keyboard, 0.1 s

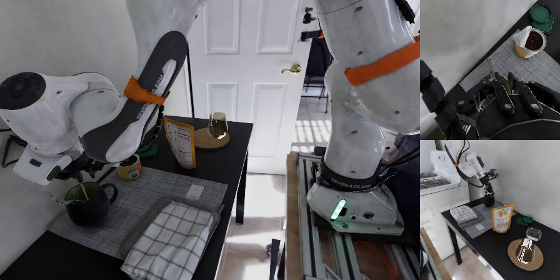R -362 395 459, -23 87 44, 90 2 44, 26. Camera 534, -2 54 84, 100 4 0

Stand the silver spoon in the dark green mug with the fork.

> d1 r10 s3 x1
